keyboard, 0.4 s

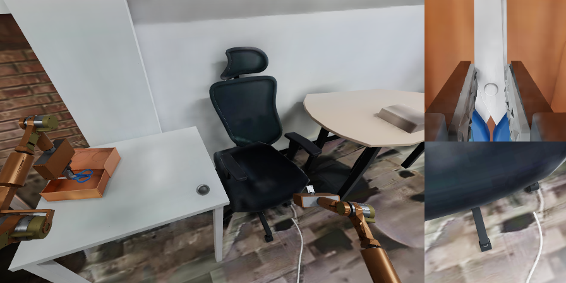R 429 787 522, 0 74 67, 100 -1 1, 84. L -646 624 533, 0 100 1, -10 -1 99, 11. Base. Camera 714, -1 64 77, 100 2 0

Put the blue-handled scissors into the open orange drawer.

L> f23 w1 x11
